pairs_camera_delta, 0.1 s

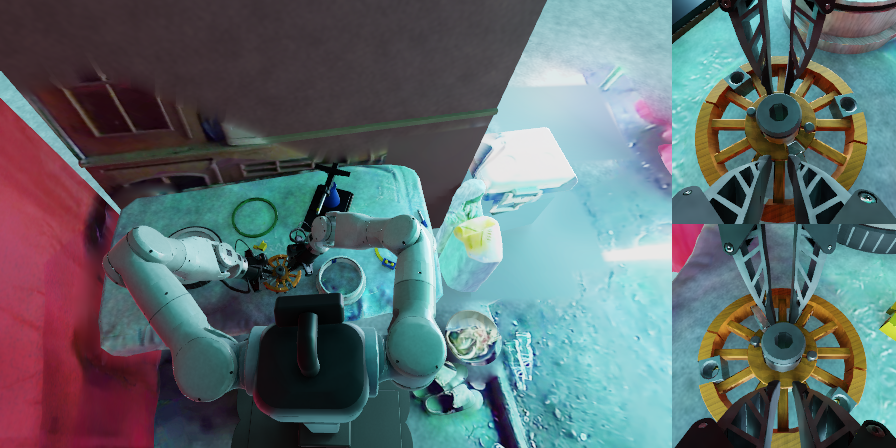R -154 154 1386, -58 55 60, -30 -83 47, 12. L -227 174 1374, 50 28 82, 31 83 -46, 13. Camera 1320, 0 -50 -86

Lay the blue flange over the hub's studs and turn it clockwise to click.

R: position x=+2 y=+0 z=+1 rotation rx=+0.1 ry=+0.2 rz=-0.1 grip=+10 | L: grip=+10
